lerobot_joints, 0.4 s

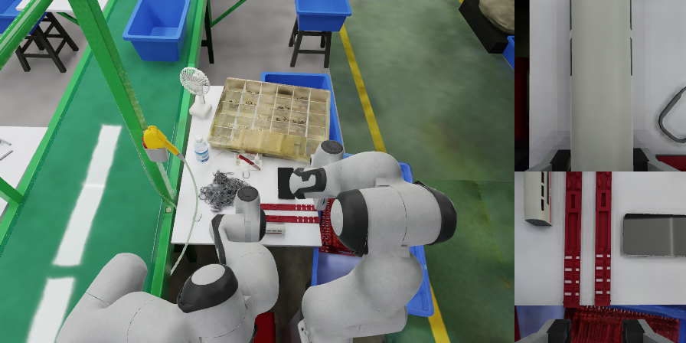R joints -2 4 4 -147 0 151 -43, 451 -289 150, 0 0 -100, 100 1 0, 35. L joints 68 -58 -120 -130 -80 131 -40, 346 -31 21, -1 0 -100, 100 1 -1, 36. Camera -146 -46 1158, 56 -1 -83, 2 -100 3
{"right_j1.pos": -1.6, "right_j2.pos": 4.1, "right_j3.pos": 3.7, "right_j4.pos": -147.1, "right_j5.pos": -0.1, "right_j6.pos": 151.2, "right_j7.pos": -43.0, "right_grip.pos": 45, "left_j1.pos": 67.6, "left_j2.pos": -58.4, "left_j3.pos": -119.9, "left_j4.pos": -130.0, "left_j5.pos": -80.1, "left_j6.pos": 131.0, "left_j7.pos": -40.4, "left_grip.pos": 46}

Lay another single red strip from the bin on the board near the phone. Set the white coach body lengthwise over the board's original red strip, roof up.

{"right_j1.pos": -1.6, "right_j2.pos": 4.1, "right_j3.pos": 3.7, "right_j4.pos": -147.1, "right_j5.pos": -0.1, "right_j6.pos": 151.2, "right_j7.pos": -43.0, "right_grip.pos": 47, "left_j1.pos": 67.5, "left_j2.pos": -58.5, "left_j3.pos": -119.9, "left_j4.pos": -130.1, "left_j5.pos": -80.1, "left_j6.pos": 131.6, "left_j7.pos": -40.6, "left_grip.pos": 47}
